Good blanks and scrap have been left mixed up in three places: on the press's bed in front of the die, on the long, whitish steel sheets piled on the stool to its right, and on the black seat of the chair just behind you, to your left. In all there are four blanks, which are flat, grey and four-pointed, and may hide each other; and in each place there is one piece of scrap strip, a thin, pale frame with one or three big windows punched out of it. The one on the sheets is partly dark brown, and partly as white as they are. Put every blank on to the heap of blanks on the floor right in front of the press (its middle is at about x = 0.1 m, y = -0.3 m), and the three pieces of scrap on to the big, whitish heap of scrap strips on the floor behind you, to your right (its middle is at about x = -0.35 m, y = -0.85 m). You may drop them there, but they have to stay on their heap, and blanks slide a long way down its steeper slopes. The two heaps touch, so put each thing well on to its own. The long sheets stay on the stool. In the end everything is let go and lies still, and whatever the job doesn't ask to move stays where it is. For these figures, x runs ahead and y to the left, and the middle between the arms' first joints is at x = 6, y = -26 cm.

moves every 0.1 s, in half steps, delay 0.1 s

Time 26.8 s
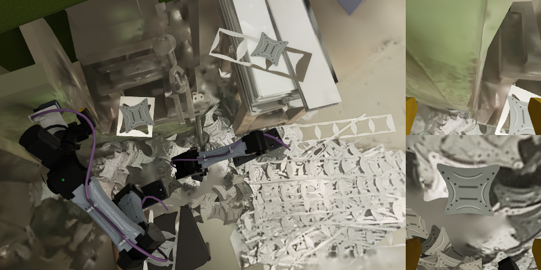C578 R496885281495599511526491596092 L400688300465554576591501541093

R438476489479494498500 L494516459494484487500
R416462485473492498500 L495520447494478483500
R415462480474492501500 L499516452495482485500
R418446473474488501500 L504518457496482483500
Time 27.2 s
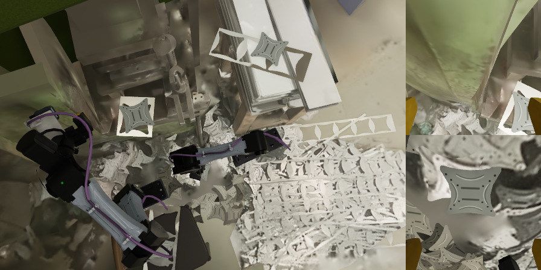C578 R491883282497600505526496596092 L397690295461558572587499549093

R439432468473484498500 L503520458494482483500
R452422469472480494500 L500522455495480481500
R474412466478480491500 L498524454495478481500
R495410464482480491500 L498520454495478481500
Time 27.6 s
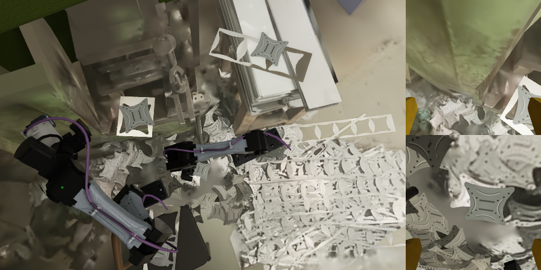C578 R480873279496600495520506598092 L396693289458562566582495557093

R513408460485480488500 L502520456495480481500
R513436466488484491500 L504516467498486484500
R517438468491484490500 L505512470498486484500
R524432471493484491500 L505512470498484484500
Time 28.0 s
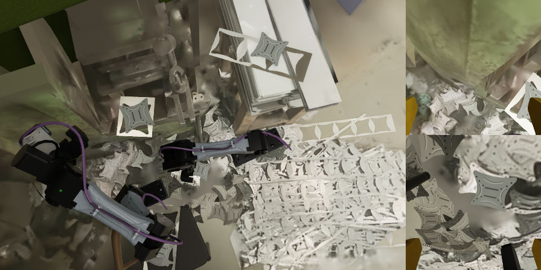C578 R482862276501600492515508599092 L394695284456567560575492565093

R531414471495484490500 L503516465498482482500
R516432474495488492500 L505510472499486487500
R510432480496488494500 L505510472497486486500
R516426487497488490500 L505512472498484484500
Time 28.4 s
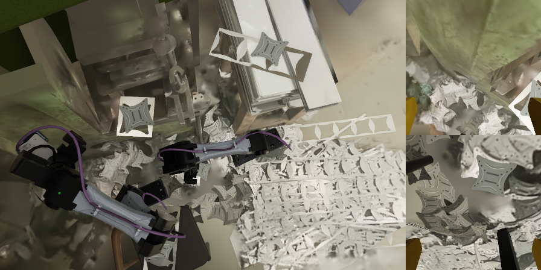C578 R487852274506600492509507599092 L393697279454570555569489572093

R527410491498486489500 L501514464496480481500
R519430490497488490500 L502510473498484484500
R514432497499486491500 L502510473498484484500
R524428505501486487500 L501508470499482487500
